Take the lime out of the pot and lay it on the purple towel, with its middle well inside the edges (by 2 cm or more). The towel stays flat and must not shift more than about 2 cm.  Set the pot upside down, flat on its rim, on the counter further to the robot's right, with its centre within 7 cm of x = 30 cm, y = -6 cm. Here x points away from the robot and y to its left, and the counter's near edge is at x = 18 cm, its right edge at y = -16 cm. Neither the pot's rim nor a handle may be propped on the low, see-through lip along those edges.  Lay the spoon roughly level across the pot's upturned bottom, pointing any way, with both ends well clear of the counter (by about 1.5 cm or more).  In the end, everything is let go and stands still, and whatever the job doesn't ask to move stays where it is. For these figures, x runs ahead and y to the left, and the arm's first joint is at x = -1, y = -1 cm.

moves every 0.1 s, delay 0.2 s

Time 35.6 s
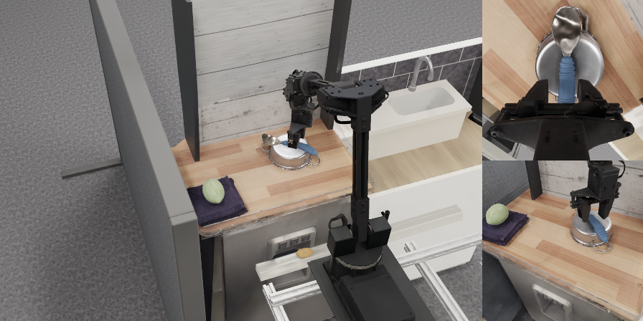C545 R530726497502600495534505594038

R510475500
R504488500
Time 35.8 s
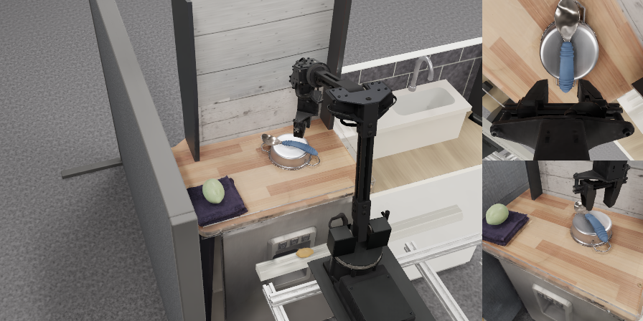C545 R533718496501600496535503594038

R502494501
R501497501
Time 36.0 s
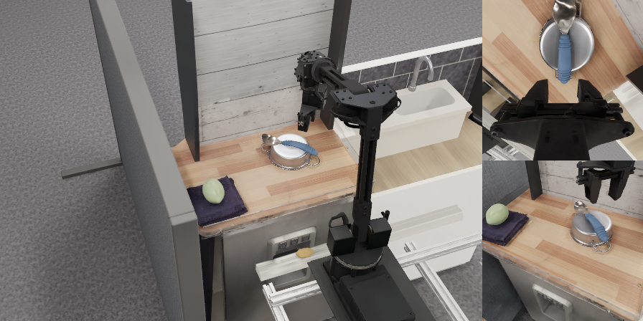C545 R534716496501600496535503594038

R501497501
R500497500
